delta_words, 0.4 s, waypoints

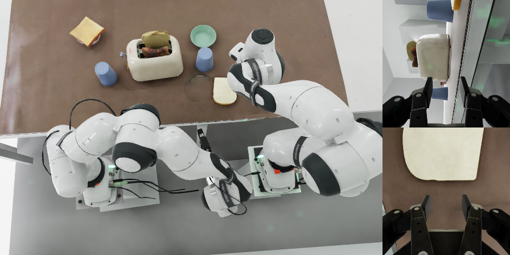R 210 1080 499, -2 100 -2, -1 2 100, 50. L 24 1116 291, -32 2 95, 4 100 0, 42. Camera 1145, -1 96 27, 100 1 0

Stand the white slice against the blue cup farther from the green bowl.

R right 3 up 3 near 3 tipaway 1 ccw 1 tipright 1 close 1 L left 1 down 17 near 3 tipleft 2 open 1
